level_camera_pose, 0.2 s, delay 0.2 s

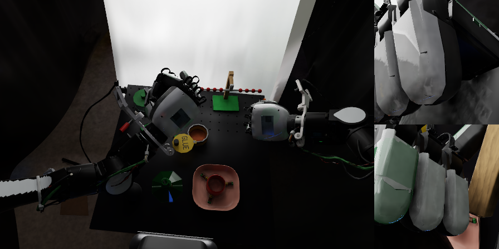R 228 636 384, 3 98 22, 99 0 -13, 17, tips 39 93 68, 39 50 73, 24 75 5, 40 72 -8, 55 71 -20. L -39 467 383, 0 47 88, 84 -47 25, 64, tips 15 -117 83, 16 -27 86, 14 -73 18, 31 -74 7, 48 -74 -3. Camera 740, 1 86 51, 100 -1 0
R557659346503598522599500487017t500500500i500500500m500500500r500500500l500500500 L490617346500547588584453525064t500500500i500500500m500500500r500500500l500500500

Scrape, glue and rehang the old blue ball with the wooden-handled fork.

R560659347504598521599500483000 L490617346500547588584453526070
